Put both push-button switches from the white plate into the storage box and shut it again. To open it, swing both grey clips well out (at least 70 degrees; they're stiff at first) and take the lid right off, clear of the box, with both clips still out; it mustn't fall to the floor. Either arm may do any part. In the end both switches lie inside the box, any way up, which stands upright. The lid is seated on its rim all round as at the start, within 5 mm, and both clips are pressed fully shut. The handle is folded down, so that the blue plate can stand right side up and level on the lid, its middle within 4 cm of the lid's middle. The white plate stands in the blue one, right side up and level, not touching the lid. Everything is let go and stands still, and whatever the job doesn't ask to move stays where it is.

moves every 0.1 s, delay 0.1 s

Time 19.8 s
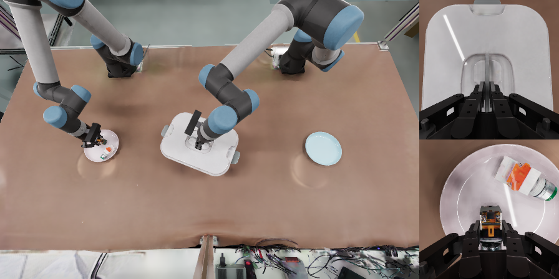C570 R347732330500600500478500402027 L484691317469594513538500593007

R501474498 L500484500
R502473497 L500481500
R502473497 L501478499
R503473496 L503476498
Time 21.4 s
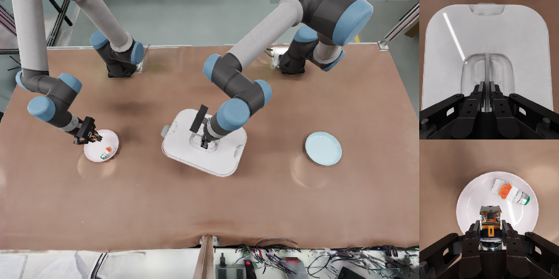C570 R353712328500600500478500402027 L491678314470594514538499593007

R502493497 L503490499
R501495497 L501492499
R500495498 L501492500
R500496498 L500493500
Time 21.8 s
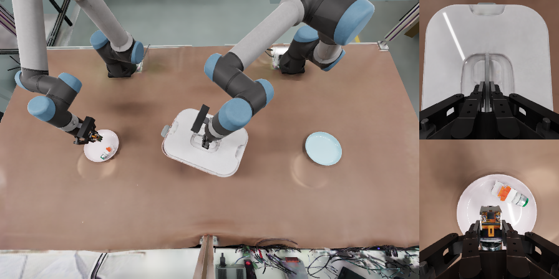C570 R354711327500600500478500402027 L492676314469594514538499593007

R499497499 L500495500
R499498499 L500497500
hold
hold
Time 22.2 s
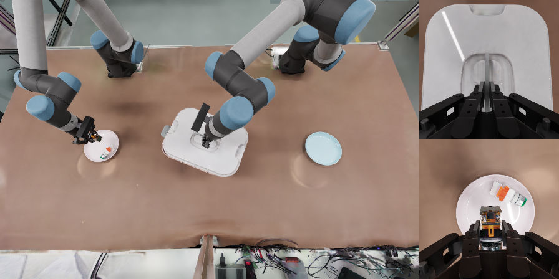C570 R354710327500600499478499402027 L492675314469594513538499593007

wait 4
L516502489500499500493
L557504464500495500493
L614506435500491500493
L607506440500491500493
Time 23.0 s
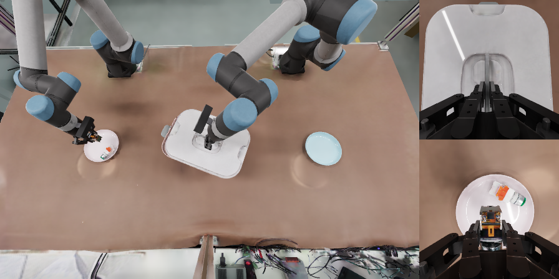C570 R353710327500600499478499402027 L496675311469594513536500593007

L652507428500488500493
L619506447500491500493
L650507445500489500493
L615505462500492500493
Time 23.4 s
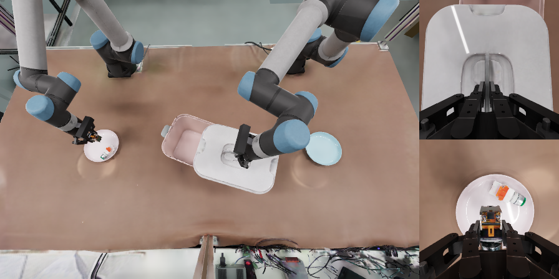C570 R353710327500600499478499402027 L527676294468594510528500596007

L630506465500491500493
L614505474500492500493
L586504482500494500493
L557503490500496500493
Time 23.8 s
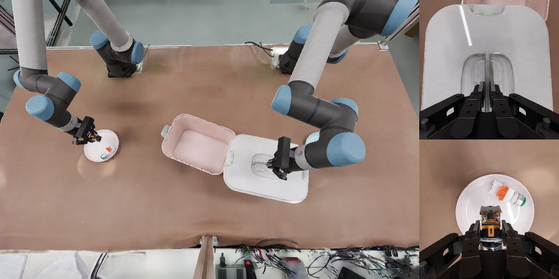C570 R353710327500600499478499402027 L557677285467594507521500598007

L532502496
L516502499
L507501500
L503501501
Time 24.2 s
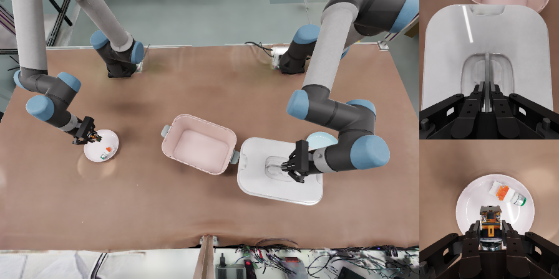C570 R353710327500600499478499402027 L567678283467594506519500598007

hold
hold
hold
R507498496
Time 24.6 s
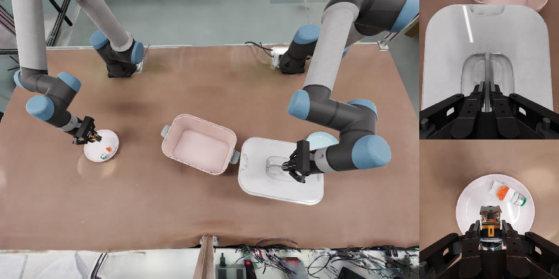C570 R353710327500600499478499402027 L568678283467594506518500598007

R527492485500496500490
R558483471500492500490
R597471457500487500490
R638461451500483500490
R619467460500485500490
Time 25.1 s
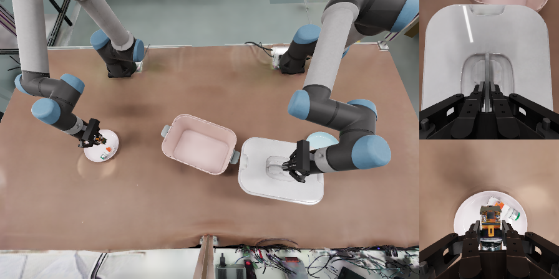C570 R365707321500600499484499401027 L568678283467594506518500598007

R647461467501483500490
R612471480500487500490
R642465489500484500490
R610473496500488500490
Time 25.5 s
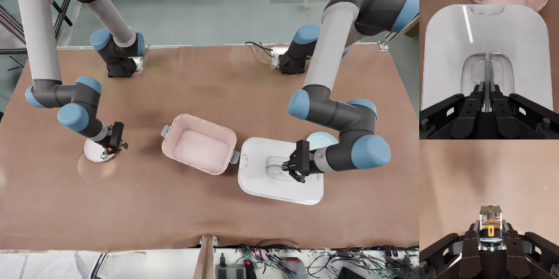C570 R397699312500600500497500400027 L568678283467594506519500598007

R640467507500485500490
R608474509500489500490
R631469521500487500490
R600476519500490500490
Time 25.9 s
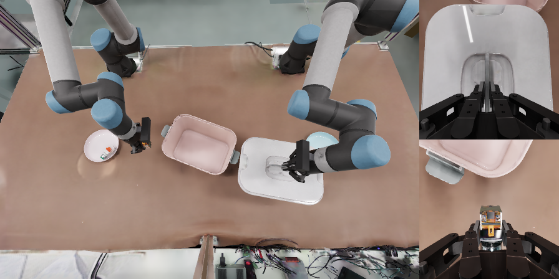C570 R426692312500600500508500400027 L568678283467594506519500598007

R613474530500488500490
R611474536500488500490
R597477535500490500490
R570483528500493500490
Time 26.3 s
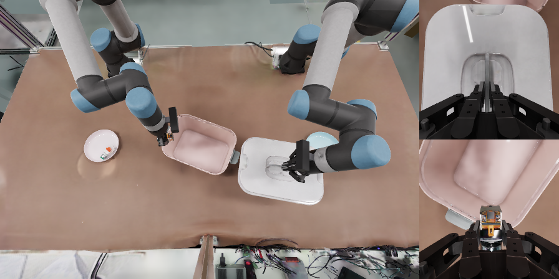C570 R453686318500600500518500402027 L568678283467594506519500598007

R544489518500496500490
R524494510
R512496505
R506498502
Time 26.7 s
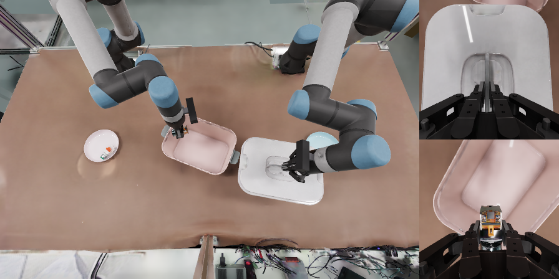C570 R466683324500600500522500403027 L568678283467594506519500598007

R503498501
R502498500
hold
hold
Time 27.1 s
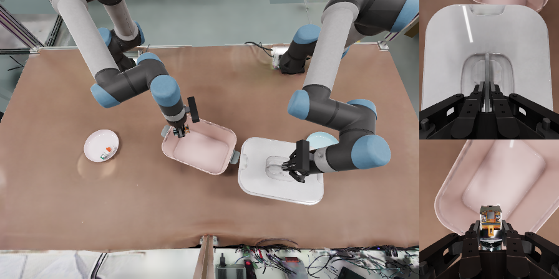C570 R467683324500600500523500403027 L568678283467594506519500598007

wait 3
R506510496
R524533485
R549566474
R572601466
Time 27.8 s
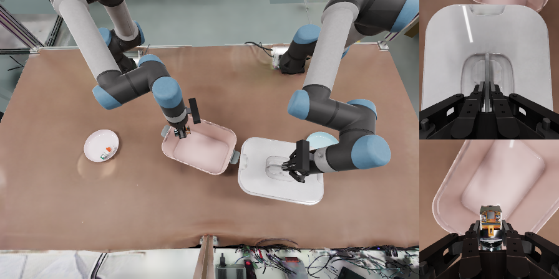C570 R469686323500600500523500403027 L568678283467594506519500598007

R564589472
R571607475
R568610482
R552587488
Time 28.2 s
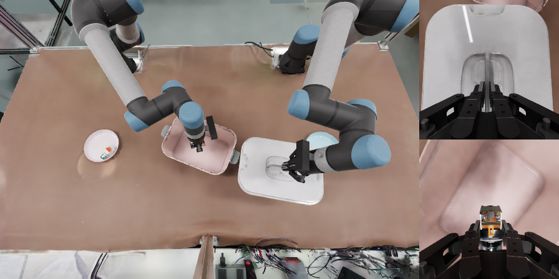C570 R485708316500600500523500403027 L568678283467594506519500598007

R542574492
R527547496
R516529498
R509515499
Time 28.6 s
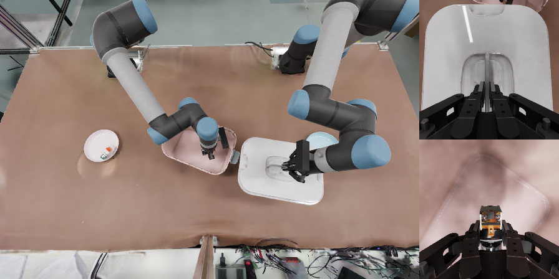C570 R496728313500600500523500403027 L568678283467594506519500598007

R505508500
R503504500
R502502500
hold
